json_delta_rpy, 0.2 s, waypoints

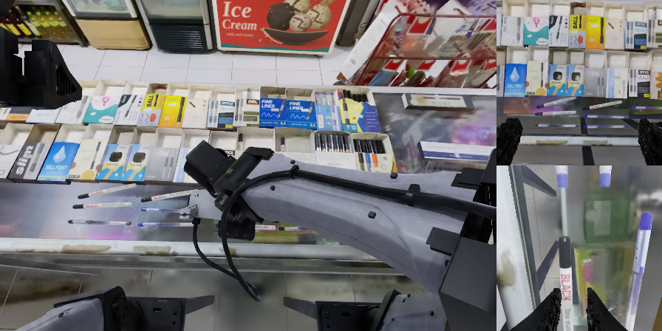R 190 37 32, 3 12 -99, 100 -5 3, 23. L 270 273 330, 48 0 -87, 0 -100 0, 94. Camera 57 7 558, 45 1 -89, 2 -100 0

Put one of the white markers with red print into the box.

{"right": {"position": {"x": -6.1, "y": 0.6, "z": -6.3}, "rotation": {"roll": -0.5, "pitch": 0.2, "yaw": 2.0}, "grip": 0.25}, "left": {"position": {"x": 0.0, "y": -0.1, "z": 0.1}}}
